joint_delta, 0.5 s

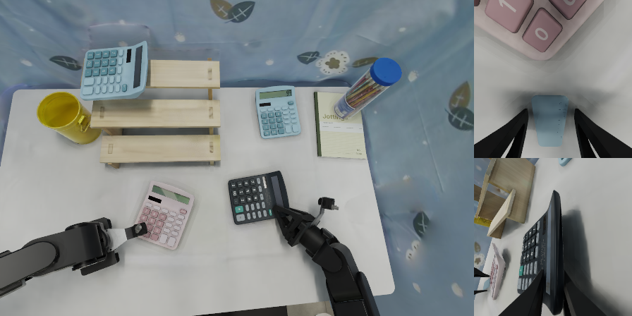R joints 17 15 0 -89 -63 16 33, 324 -192 26, 71 56 -43, 6 -65 -75, 18. L joints 44 -48 -94 98 44 -10 -70, 278 246 13, -4 18 -98, -97 -25 0, 52. Camera 296 -26 663, 26 -10 -96, -9 -99 8

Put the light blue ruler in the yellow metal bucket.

R500500500500500500500482 L501509500493503500502493
